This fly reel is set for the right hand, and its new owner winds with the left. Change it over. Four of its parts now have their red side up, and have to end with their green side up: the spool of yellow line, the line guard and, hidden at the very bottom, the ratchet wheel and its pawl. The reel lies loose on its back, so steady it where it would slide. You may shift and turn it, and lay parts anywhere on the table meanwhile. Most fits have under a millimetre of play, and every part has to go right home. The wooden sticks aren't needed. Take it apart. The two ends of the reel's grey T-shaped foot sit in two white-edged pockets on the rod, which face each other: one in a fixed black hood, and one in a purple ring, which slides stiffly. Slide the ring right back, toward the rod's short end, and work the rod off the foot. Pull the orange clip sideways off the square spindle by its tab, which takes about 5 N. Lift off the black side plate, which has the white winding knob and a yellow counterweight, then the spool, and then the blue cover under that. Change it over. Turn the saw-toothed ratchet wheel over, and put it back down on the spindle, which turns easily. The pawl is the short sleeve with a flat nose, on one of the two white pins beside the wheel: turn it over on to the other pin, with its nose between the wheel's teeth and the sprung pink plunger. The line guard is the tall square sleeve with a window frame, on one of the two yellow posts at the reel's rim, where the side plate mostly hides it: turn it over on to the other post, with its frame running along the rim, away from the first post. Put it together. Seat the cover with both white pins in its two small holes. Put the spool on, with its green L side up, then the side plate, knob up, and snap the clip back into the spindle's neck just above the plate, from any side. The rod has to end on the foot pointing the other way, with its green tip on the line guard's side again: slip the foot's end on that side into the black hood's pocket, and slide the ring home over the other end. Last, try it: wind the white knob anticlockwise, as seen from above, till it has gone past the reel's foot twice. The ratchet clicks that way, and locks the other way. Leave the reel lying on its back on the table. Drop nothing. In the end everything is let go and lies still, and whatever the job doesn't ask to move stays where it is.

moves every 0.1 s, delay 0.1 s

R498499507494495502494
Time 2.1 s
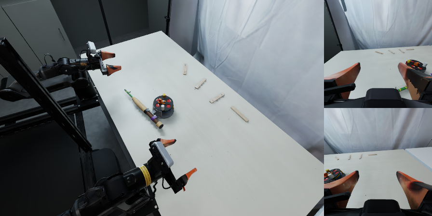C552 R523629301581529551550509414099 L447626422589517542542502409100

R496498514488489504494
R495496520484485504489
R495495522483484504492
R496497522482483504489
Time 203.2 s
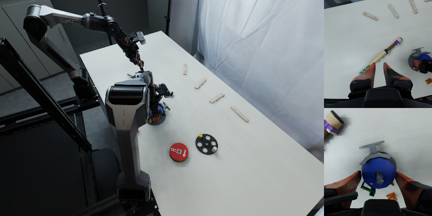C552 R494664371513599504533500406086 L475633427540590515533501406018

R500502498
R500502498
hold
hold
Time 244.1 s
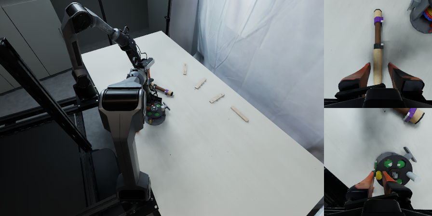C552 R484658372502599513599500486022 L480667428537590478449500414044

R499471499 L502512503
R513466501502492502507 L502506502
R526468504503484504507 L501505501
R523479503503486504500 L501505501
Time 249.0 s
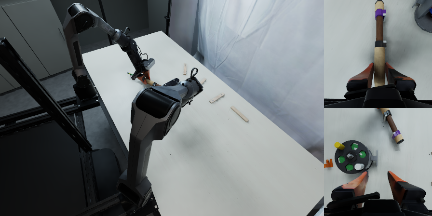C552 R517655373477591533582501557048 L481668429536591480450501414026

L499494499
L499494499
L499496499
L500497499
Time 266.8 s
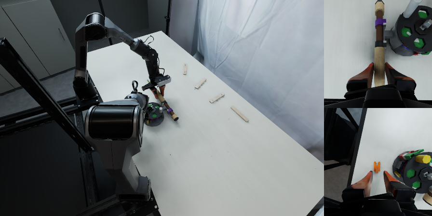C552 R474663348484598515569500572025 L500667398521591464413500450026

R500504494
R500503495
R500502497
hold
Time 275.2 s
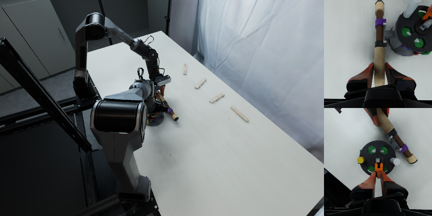C552 R491656360504598520597500478007 L500667398521591464413500450026

R498501506
R499500508
R500500510
R500500511
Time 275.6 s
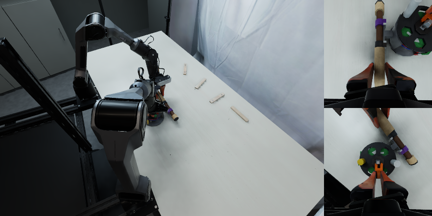C552 R491656362504598520597500478007 L500667398521591464413500450026

R501499512
R501499510
R501499509 L498500498
R502499511 L498500497
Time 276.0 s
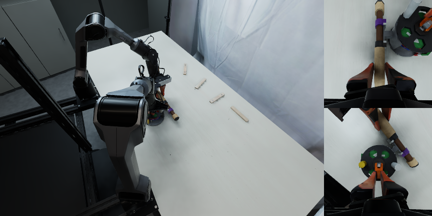C552 R491656364504598519597500478007 L501667399521591465413501450026

R502498512 L498500496
R503498515 L498500496
R503498517 L497500495
R503498518503501500494 L497500494
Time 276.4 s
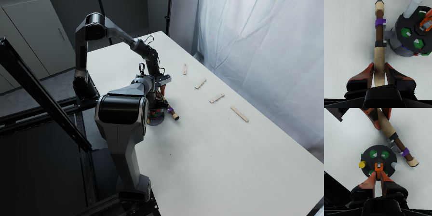C552 R491656365504598517597500477007 L501667399522591465414501450026

R502498515503501500494 L497500494
R501498511503500500494 L497500494
R501498511504500500494 L496500494
R501498511504500500494 L497500494
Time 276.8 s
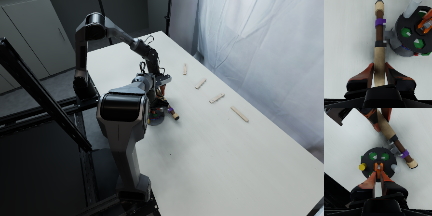C552 R492656366504599516597499477007 L501667399522591465414501449026

R501498511504500500494 L497500494
R501498511504500500494 L497500494
R501498512504500500494 L497500495
R501498511504500500494 L498500496
R501498511504500500494 L498500495
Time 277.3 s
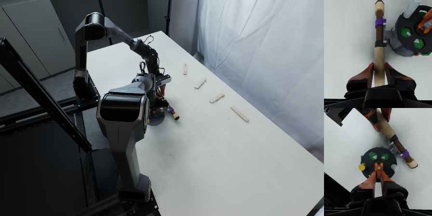C552 R492656366504599516597499477007 L501667399522591465414502449026

R501498512504500500494 L498500495
R500499505504501500494 L499500498
R500500498504501500494 L499500501
R500500499504501500516
R500499500503500500516
R500487499502500500511
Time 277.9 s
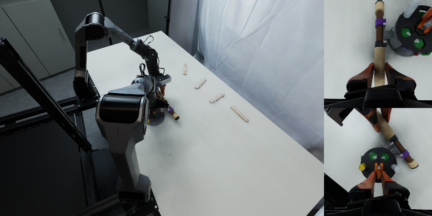C552 R492657366505598519597500477016 L501667399522591466414502449026

R499473498
R508471502507502499505
R517474507513503498505
R516483507512502498500
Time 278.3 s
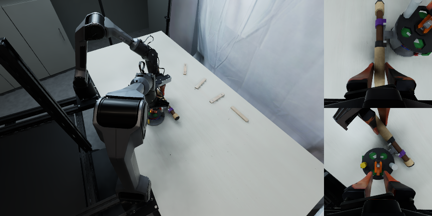C552 R493652366505597522597500476025 L501667399522591465414501449026

R516486506512502497500
R515487506512501496500
R515486506512501496500
R511487505510501497500
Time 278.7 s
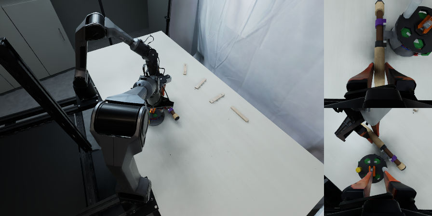C552 R498649367509594533596501473026 L501667399522591465414501449026

R508492504508501498500
R507497503507500498500
R507499503506500498500
R507500504506500498500
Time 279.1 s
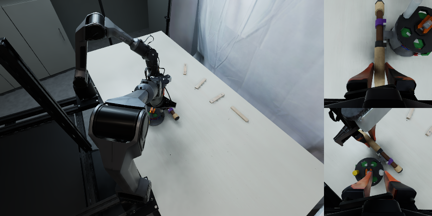C552 R501649368511591540596501472026 L501667399522591465414501449026

R507500504506500498500
R506500504506500498500
R504499503504500499500
R502497502503500499500
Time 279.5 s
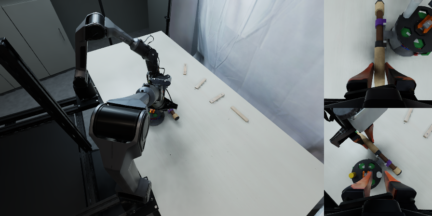C552 R503650369513589544596501471026 L501667399522591465414501449026

R501497501
R501497501
R501496501
R501496501
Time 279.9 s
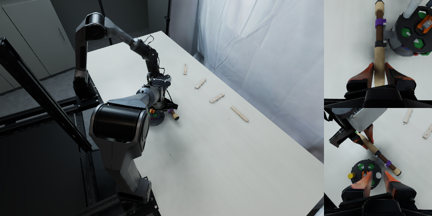C552 R503651369513588545596500472026 L501667399522591465414501449026

R501496501
R500497501
R500497501
hold
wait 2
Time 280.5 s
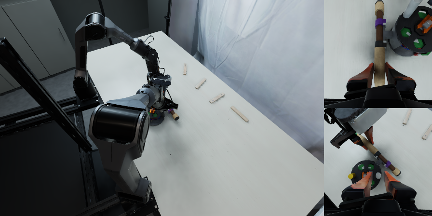C552 R503650369513588546596500472026 L501667399522591465414501449026

hold
R499504499
R499507498499499500500
R499509498
R499511498
R499513498
R499515498
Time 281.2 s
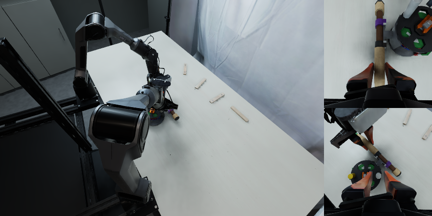C552 R503651369513587547596501472026 L501667399522591465414501449026

R499514498
R499512498
R499509498
R499508498
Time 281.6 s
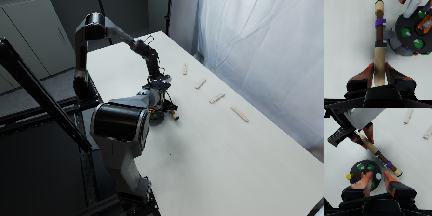C552 R503652369513587547596500472026 L501667399522591465414501449026

R499508498
R499508498
R499506498
R499504499
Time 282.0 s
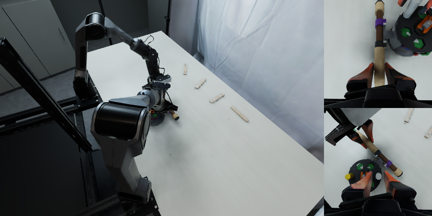C552 R503654369513588546596500472026 L501667399522591465414501449026

R499502500
hold
hold
hold
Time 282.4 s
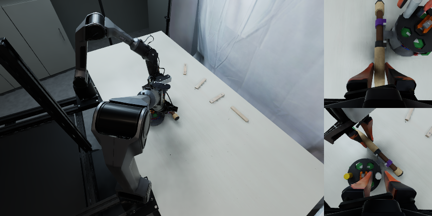C552 R503654369513588546596500472026 L501667399522591465414501449026

R500500500500500500474
R500500500500500500474
R500500500500500500487
R500500500500500500487
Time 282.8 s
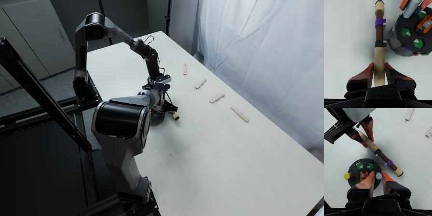C552 R503654369513588546596500473014 L501667399522591465414501449026

R500500500500500500487
R501500506
R501499511
R498499520
R495499525
R488499526500499499490
